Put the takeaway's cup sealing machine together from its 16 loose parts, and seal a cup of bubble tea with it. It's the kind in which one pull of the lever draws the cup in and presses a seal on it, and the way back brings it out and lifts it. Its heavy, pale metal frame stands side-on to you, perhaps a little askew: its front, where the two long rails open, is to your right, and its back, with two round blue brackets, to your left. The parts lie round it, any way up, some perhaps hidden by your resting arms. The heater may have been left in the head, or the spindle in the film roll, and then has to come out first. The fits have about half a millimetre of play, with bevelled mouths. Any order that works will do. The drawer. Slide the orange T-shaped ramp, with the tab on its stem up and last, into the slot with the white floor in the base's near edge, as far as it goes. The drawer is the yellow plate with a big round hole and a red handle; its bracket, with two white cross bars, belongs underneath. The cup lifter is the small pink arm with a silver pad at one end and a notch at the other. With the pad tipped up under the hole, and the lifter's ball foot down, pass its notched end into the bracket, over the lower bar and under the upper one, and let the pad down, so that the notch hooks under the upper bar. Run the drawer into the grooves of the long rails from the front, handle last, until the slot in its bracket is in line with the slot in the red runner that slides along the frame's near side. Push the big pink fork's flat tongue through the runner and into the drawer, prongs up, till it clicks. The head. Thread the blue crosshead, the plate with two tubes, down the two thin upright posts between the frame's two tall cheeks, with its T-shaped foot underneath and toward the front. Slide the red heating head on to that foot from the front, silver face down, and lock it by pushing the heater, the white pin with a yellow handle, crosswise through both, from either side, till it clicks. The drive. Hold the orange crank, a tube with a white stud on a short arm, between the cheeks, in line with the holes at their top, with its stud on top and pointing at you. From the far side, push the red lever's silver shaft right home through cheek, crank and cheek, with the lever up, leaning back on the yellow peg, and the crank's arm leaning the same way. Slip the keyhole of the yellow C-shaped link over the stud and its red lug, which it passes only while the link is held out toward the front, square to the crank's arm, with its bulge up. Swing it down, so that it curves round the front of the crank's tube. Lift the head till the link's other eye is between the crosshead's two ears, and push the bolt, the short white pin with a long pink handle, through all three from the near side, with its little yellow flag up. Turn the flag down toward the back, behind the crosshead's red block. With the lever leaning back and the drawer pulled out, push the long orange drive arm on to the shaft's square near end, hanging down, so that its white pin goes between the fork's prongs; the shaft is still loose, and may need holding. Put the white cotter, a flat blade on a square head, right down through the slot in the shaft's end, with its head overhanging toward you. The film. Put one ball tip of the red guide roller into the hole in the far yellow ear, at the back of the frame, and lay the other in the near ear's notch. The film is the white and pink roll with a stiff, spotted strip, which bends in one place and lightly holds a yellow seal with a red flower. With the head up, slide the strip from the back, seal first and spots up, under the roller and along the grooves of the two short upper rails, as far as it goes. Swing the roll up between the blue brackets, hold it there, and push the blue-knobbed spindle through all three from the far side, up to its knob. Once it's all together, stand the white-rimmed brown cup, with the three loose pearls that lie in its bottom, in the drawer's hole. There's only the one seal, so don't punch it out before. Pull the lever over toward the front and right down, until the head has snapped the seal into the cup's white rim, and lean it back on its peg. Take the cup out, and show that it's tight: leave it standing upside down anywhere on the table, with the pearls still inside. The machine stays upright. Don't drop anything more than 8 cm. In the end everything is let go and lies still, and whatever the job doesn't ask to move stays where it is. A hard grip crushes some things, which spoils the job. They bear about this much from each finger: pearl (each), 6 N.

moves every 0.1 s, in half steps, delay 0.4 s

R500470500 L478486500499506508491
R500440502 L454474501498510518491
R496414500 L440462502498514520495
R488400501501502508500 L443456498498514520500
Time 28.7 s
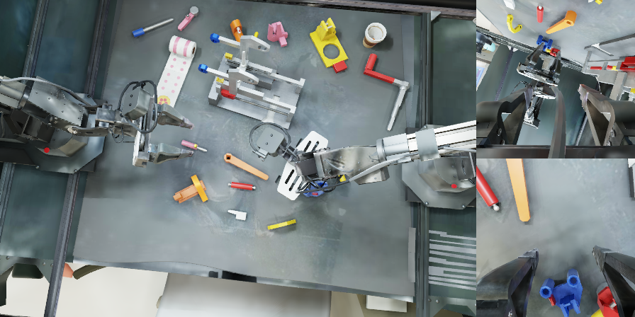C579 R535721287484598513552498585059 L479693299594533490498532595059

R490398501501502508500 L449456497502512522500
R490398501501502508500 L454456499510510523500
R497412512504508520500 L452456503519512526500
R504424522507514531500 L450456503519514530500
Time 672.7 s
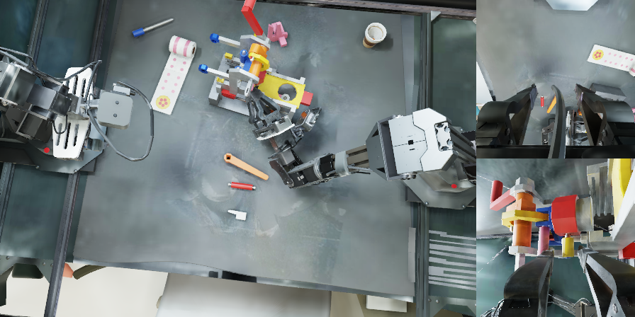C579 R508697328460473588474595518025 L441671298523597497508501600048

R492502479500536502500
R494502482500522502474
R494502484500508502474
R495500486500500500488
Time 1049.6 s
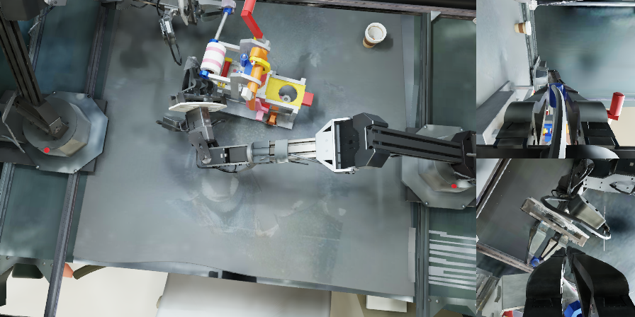C579 R477695347479492597438424480000 L501690373597501474501400500011

R503500506 L495498488
R503500506 L495496490
R502500504 L493498493
R503498506 L493496493
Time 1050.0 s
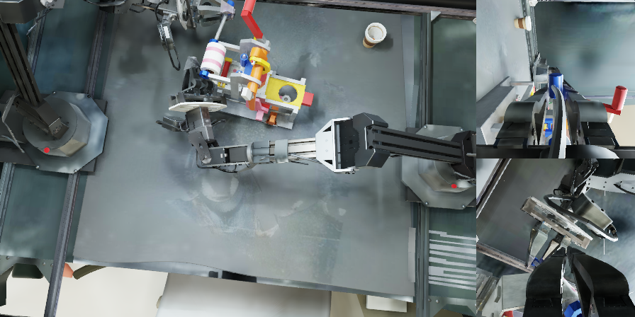C579 R477695347479492597438424480000 L501690370596502473502400500011

R502498504 L493498493
R502500504 L495498490
R503500506 L495498490
R502500504 L493498491
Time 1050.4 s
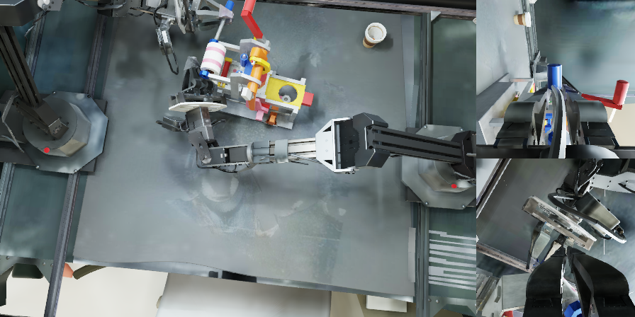C579 R477695347479492597438424480000 L500690367596502473502400500011

R502500504 L493500491
R502500504 L493500493
R503500506 L495498490
R503500506 L495498490
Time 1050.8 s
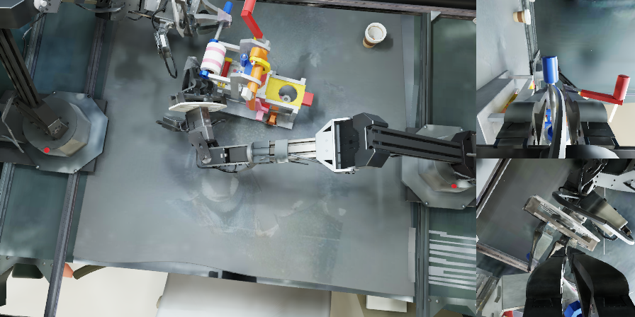C579 R477695347479492597438424480000 L499690364596502473502400500011

R503498506 L495500490
R503500506 L496500496
R503500506
R502498504 L498498504
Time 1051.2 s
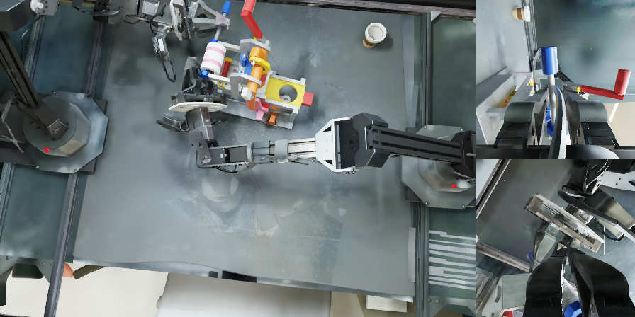C579 R477695347479492597438424480000 L498690362596501473501400500011

R502500504 L498500504
R502502504 L498502504
R502500504 L501500506
R502500504 L501502506
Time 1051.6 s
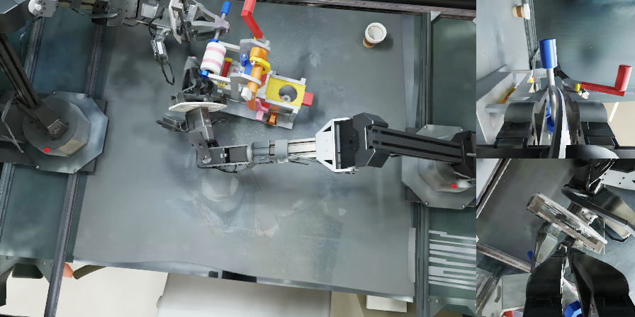C579 R477695347479492597438424480000 L498689361596501473501400500011

R502500504 L501500506
R502500504 L501500506
R502500504 L500500504
R502498504 L501500506
R502500504 L501500506
R502500504 L499500506
R502500504 L499500506
R502500504 L499500506
R502500504 L499500506
R502500504 L499500506
R502498504 L500500504
R502500504 L499500506
R502500504
R502500504 L499502506
R502500504 L498502504
R502498504
R502500504 L498502504
R502500504
R502500504 L502500500
R502498504 L505500493
R502500504 L505500489
R502500504 L502500484
R502500504 L500500482
R502500504 L498498480
R502500504 L499500486
R502500504 L499500490
R502500504 L502502496
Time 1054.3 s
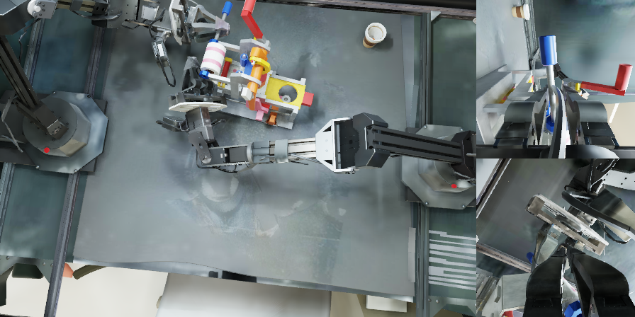C579 R477695347479492597438424480000 L498689360597501474501400500011

R502498504 L502502496
R502500504 L502502496
R502500504 L502502496
R502500504 L502502496
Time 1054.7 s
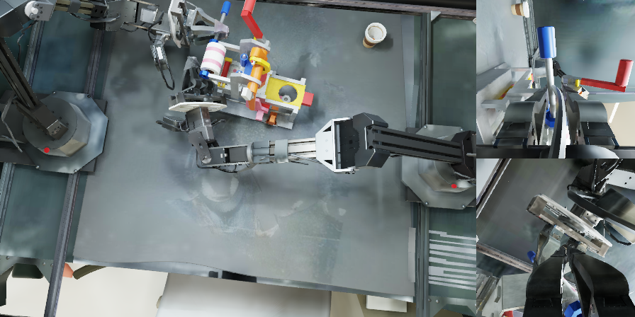C579 R477695347479492597438424480000 L498689358597501474501400500011

R502500504 L502502496
R502498504 L502502496
R502500504
R502500504
R502500504
R502500504
R502500504 L500500500500502500490
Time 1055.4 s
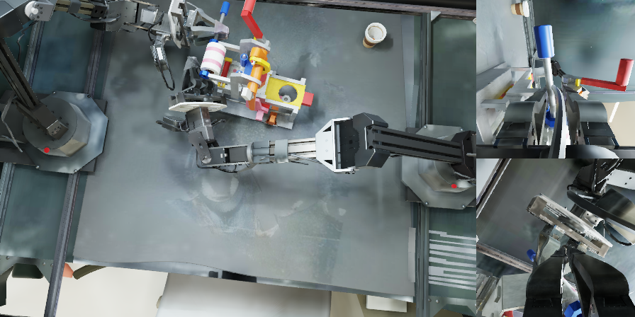C579 R477695347479492597438424480000 L498689358597501474501400500011

R502500504
R502500504
R502500504
R502500504
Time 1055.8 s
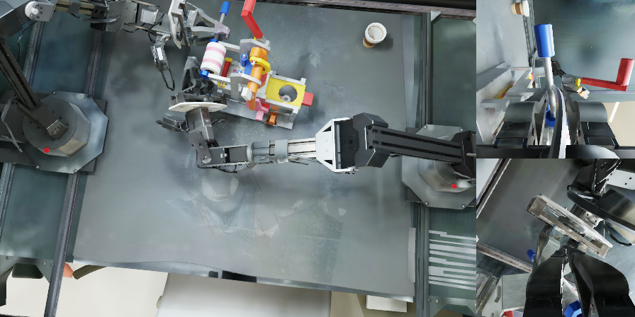C579 R477695347479492597438424480000 L498689358596501474501400500003

R502500504
R502500504
R502502504
R502500504
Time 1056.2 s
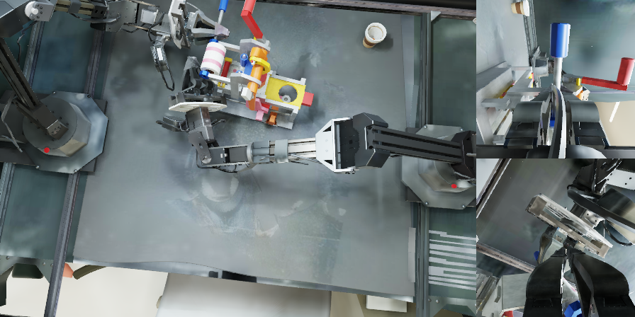C579 R477695347479492597438424480000 L498689358596502473502400499000

R503502506
R502500504
R502500504
R503500506
R502500504
R502500502
R500498498
R499500494
R499498492
R497500488
R497502490
R497500490
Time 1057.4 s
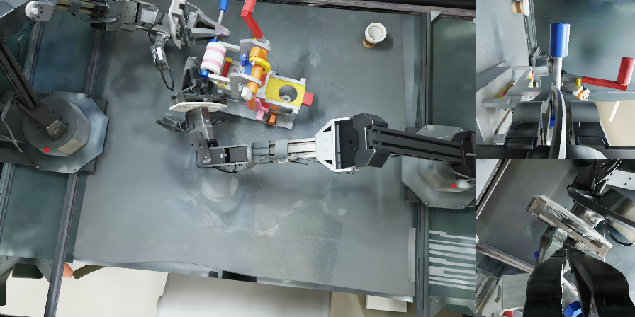C579 R477695347480492598438424481000 L498689358596502473502400499000

R497500490
R497498490
R497500490
R497500490
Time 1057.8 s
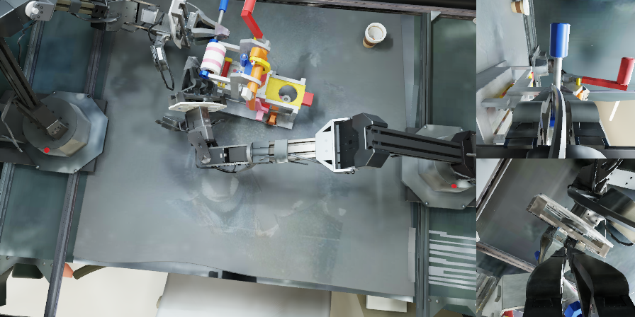C579 R478695347480492598438424481000 L498689358596502473501400500000

R497500490
R497498490
R497500490
R497500490
R495502490 L500500500
R491504491 L500502502
R489506491 L500506500
R487506491 L500506500
R489506489 L500506500
R491506487 L500504500
R490506485 L500506500
R492506485 L500506500
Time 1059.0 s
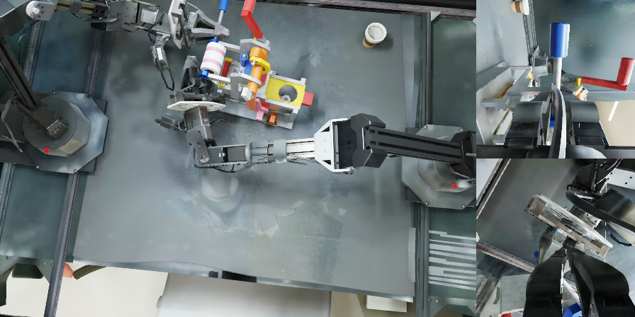C579 R477694348481492598438424482000 L498689358596501473501400500000

R492508485 L500506502
R492506485 L500506502
R492508485 L500506500
R492506485 L500506500
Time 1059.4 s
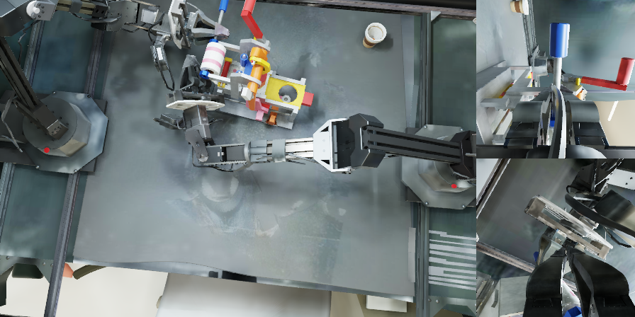C579 R477694348481492598437424482000 L498689358596501473501400500000

R492506485 L500506500
R492506485 L500506500
R493504487 L500506500
R492500485 L500506502
R492500485 L500506500
R492500485 L500506500
R492500485 L500506500
R492500485 L500506500
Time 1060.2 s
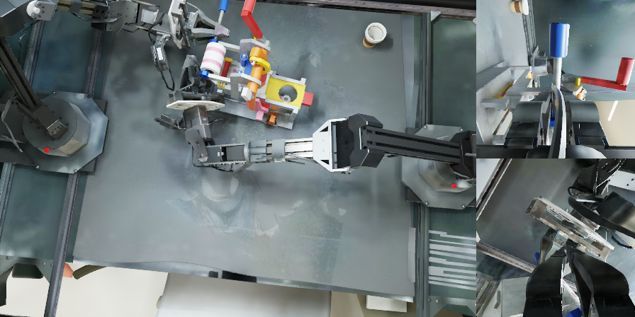C579 R477695348482492598437424482000 L498690358596501473501400500000

R492500485 L500506500
R492500485 L500506500
R495502486 L500504500
R495500486 L500504500
R493500487 L500504498
R495502486
R495502486
R493498487
R495500486
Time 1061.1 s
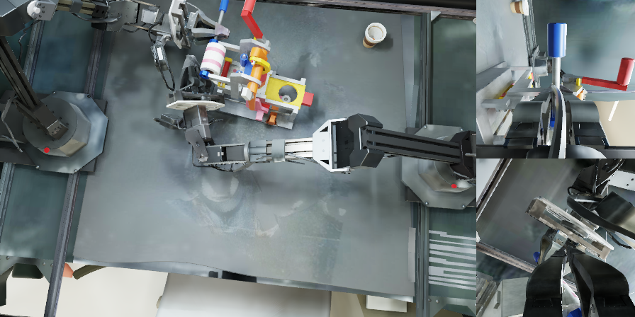C579 R477695348482492598437424482000 L498690358596501473501400500000

R491502487
R489502487
R486502485
R484504483
R486502483
R490504485
R492500485
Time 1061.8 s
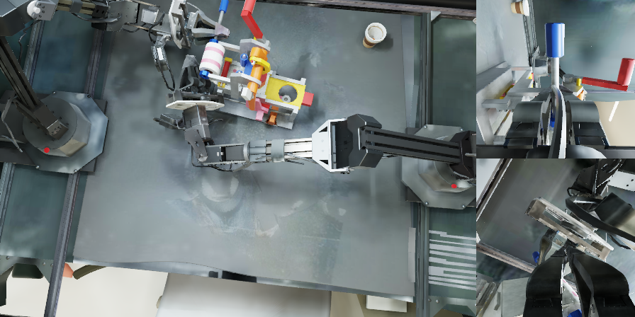C579 R476695348482492598437424482000 L498690358596501473501400500000

R493500487
R492502485
R492500485
R492500485
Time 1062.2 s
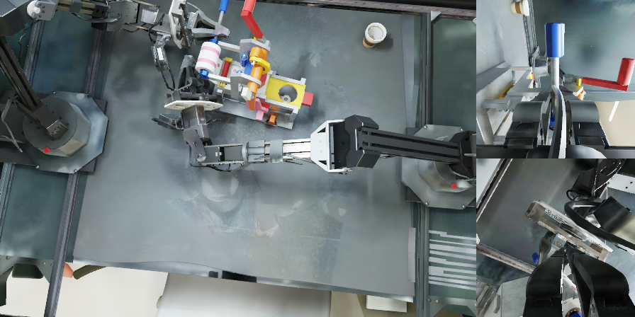C579 R476696348482491598437424482000 L498690358596501473501400500000

R492502485
R492500485
R492500485 L498500496
R492502485 L497500494
R493500487 L499500492
R492500485 L499498488
R493500487 L497498486
R492502485 L496498482
R492502485 L496498482
R492500485 L496498482
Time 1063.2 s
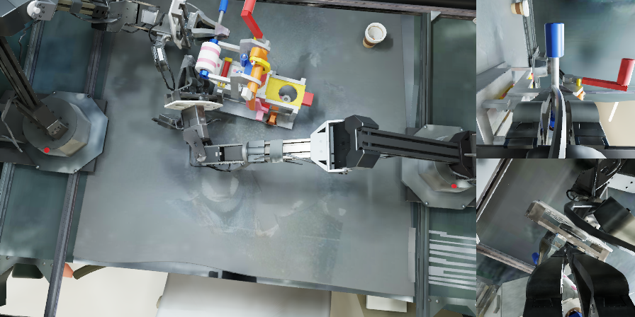C579 R476696348482491598437424482000 L498690358597501474501400500000

R493502487 L498500484
R492500485 L500500500500500500500
R492500485
R492502485
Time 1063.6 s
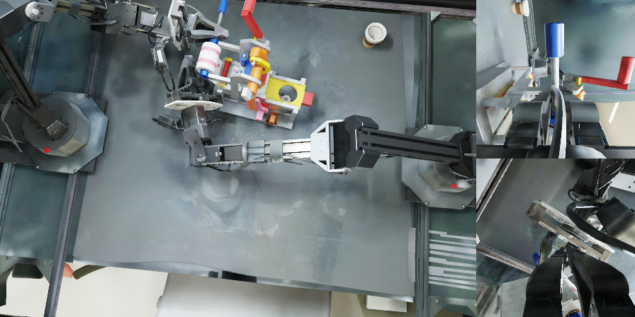C579 R476696348482491598437424482000 L498690357597501475501400500000

R493502487
R492504485 L502502496
R492502485 L503500494
R492500485 L503498492
R492502485 L503498486
R492502485 L500498484
R495502486 L500500500500500500500
R494500484
R494502484
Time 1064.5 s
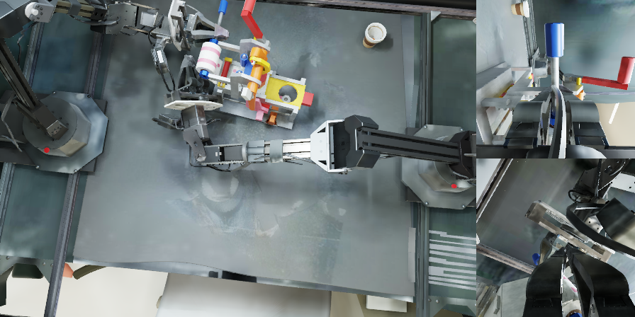C579 R475696348482492598437424482000 L498690357597501476501400500000

R492500485
R495500486 L500502498500500500514
R495500486 L500500498500500500509
R492500485 L500498498500500500506
R492498485 L500498500
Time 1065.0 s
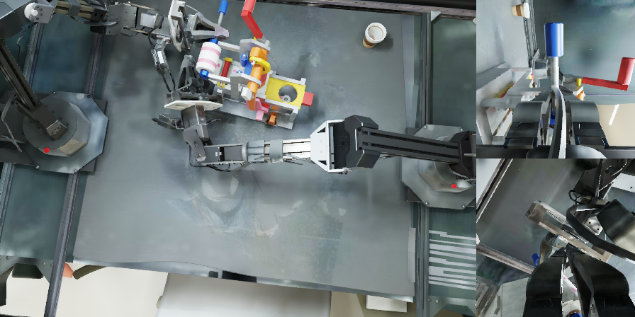C579 R475696348482492598437424482000 L498690357597501476501400500000

R494500484
R492500485
R492500485
R492500485
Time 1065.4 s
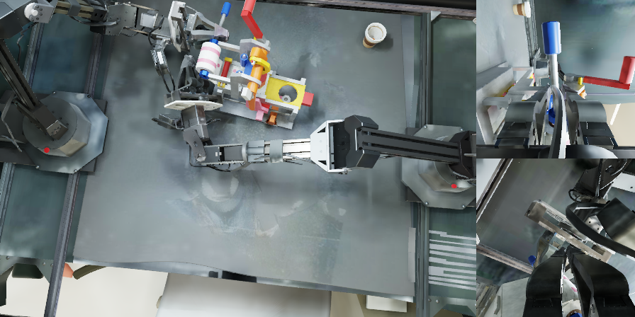C579 R475696348482492598437424482000 L498690357597502476502400499010

R492500485
R494500484
R492500485
R492502485 L500498500500500498508
R494500484 L500498498500500500508
R495502486 L500500500500500500505
R494500484
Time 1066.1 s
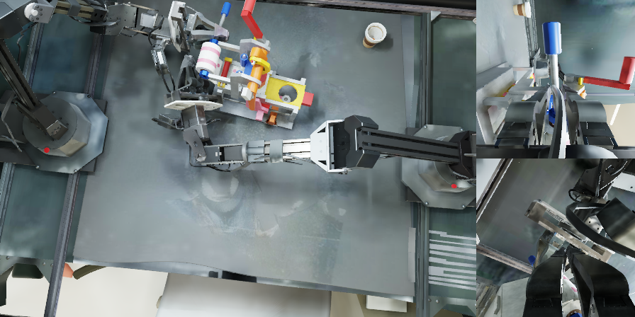C579 R475696348482492598437424482000 L498690357597502476502400500010

R495500486
R492500485
R495500486
R494500484
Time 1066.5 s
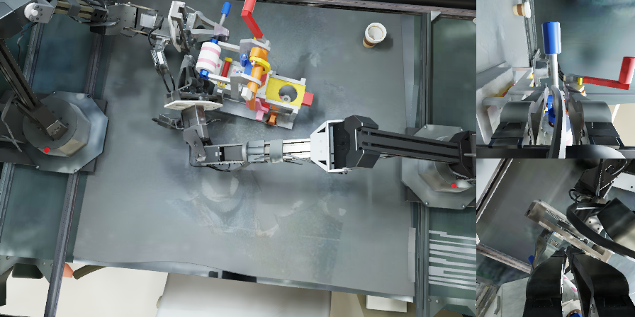C579 R475696348482492598437424482000 L498690357597501476501400500017

R494500484
R492500485
R494502484
R492500485
R492502485
R492500485
R492500485 L500498500500500500532
R492500485 L500498500500500500532
R495500486 L500498500500500500519
R495500486
R497500490
R497500490
R495500490
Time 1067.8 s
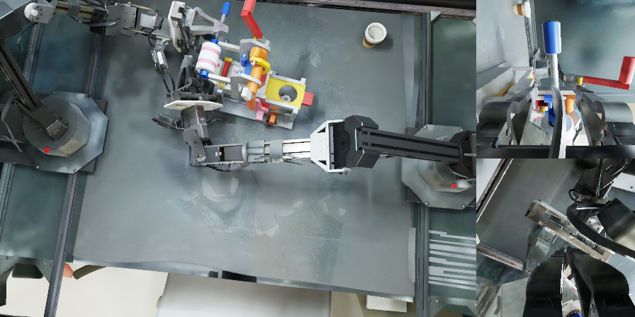C579 R475696348482492598437424482000 L498690357597501476501400500048

R495500488 L497502508
R497500490 L492504517
R497500490 L495504531
R497500490 L498506544
R495500490 L503504548
R495500488 L503504550
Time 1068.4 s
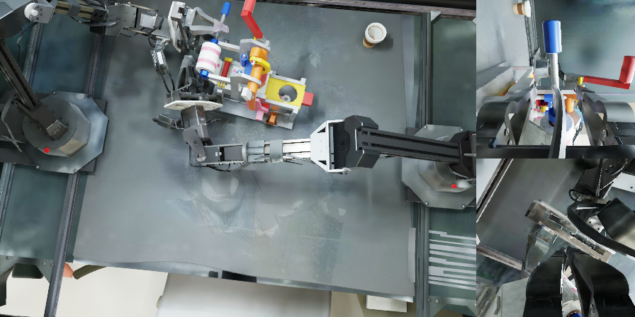C579 R475696348482492598437424482000 L497690356597501475501400500049

R497500490 L505504548
R497500490 L503506546
R495500488 L502504536
R497500490 L501504530
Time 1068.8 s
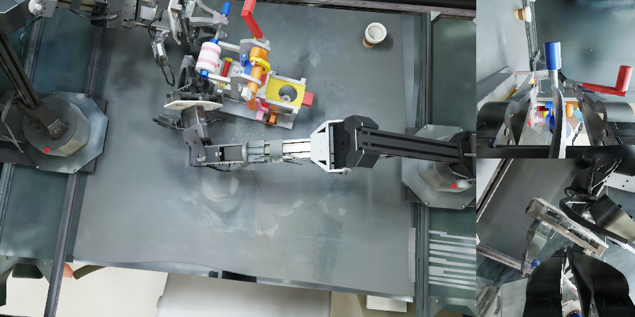C579 R475696348482492598437424482000 L498690363597501475501400500049

R497500490 L501504526
R497502490 L501504526
R497500490 L501502526
R497502490 L500500524
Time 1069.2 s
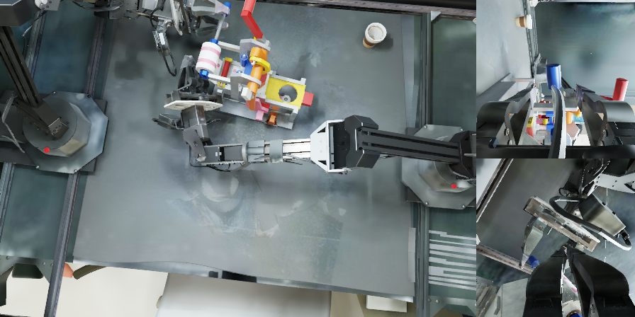C579 R475696348482492598437424482000 L498691368597501475501400500049

R497502490 L498496518
R495498490 L497492514
R497500490 L499494512
R497500492 L499496510
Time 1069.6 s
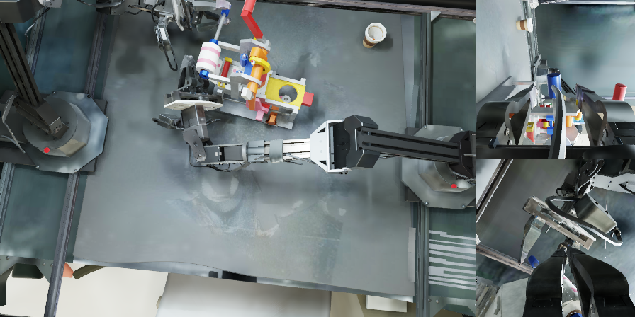C579 R475696348482492598437424482000 L499691371597501475501400500049

R497498494 L497494510
R497502494 L497496508
R497502494 L497496508
R497500494 L499494510
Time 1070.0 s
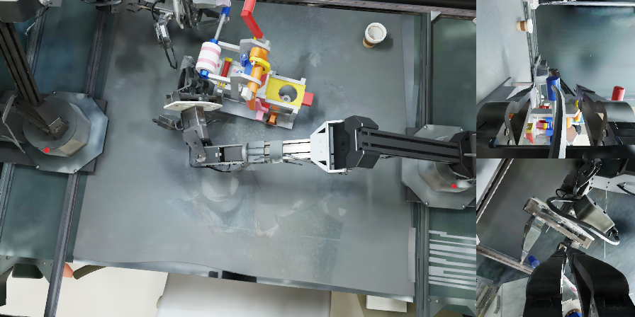C579 R475696348481492598437424481000 L499690372597502475502400501049

R497500494 L497496510
R497500494 L497496510
R497500494 L497496510
R500498496 L497496510
L499494508
L499496508
L498496504
L500496504
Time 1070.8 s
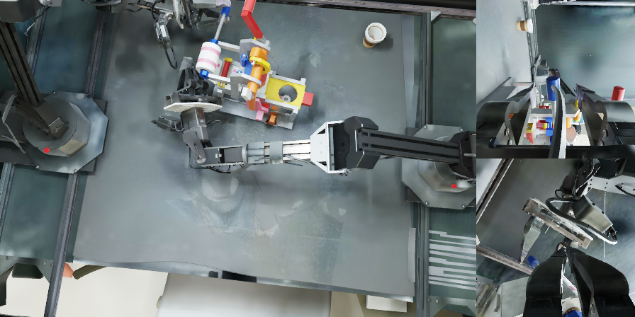C579 R475696347481492598437424481000 L499690372597502475502400501049

L498496504
L500496504
L500496504
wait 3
L502498502500500500491
L504498500500500500491
L504500500500500500484
L502500500500500500489
L502500500500500500494
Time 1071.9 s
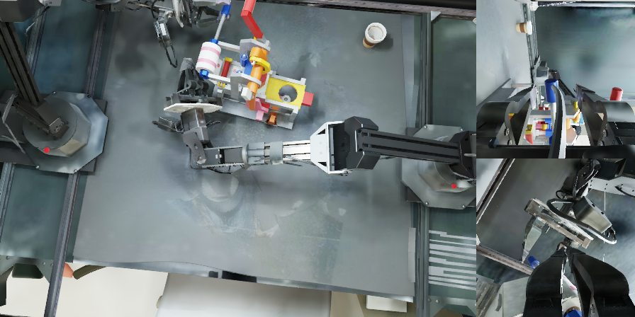C579 R475696347480492598437425481000 L499690373597501475501400500046

hold
L504500498
hold
L502502498500500500492
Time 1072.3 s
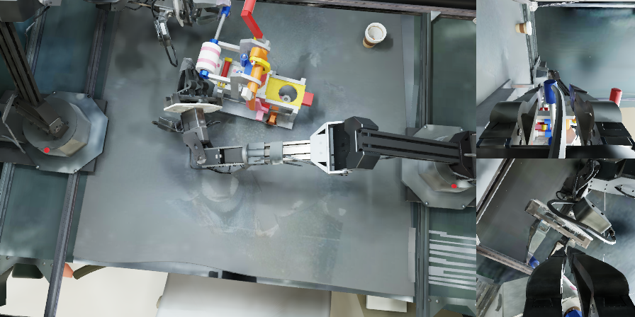C579 R475696347480492598437425481000 L499690373597501475501400500031

L502502498500500500492
L502500498500500500495
hold
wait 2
L502502498500500500488
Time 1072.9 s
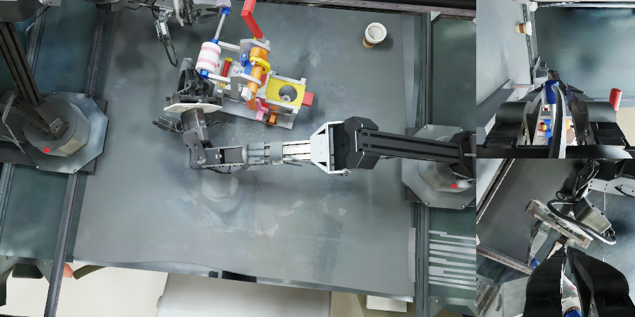C579 R475696347480492598437425481000 L499690373597501475501400500023

L502502498500500500488
L502502498500500500493
hold
hold
hold
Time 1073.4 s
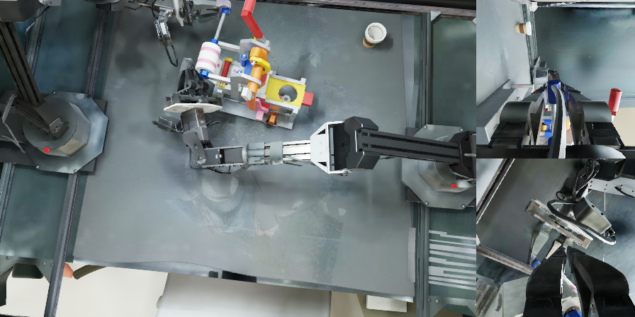C579 R475696347480492598437425481000 L499690373597501476501400500012

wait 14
L498500496
L497500492
L495502488
L495496486
L494496484
